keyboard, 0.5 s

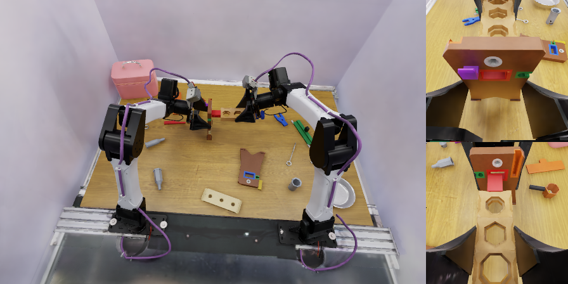R 108 675 573, -94 35 2, 3 3 100, 54. L -5 711 580, 98 17 -4, -4 -1 -100, 82. Camera 843, 1 84 54, 100 -2 0

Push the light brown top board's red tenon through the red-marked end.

R> s1 x41 L> x41
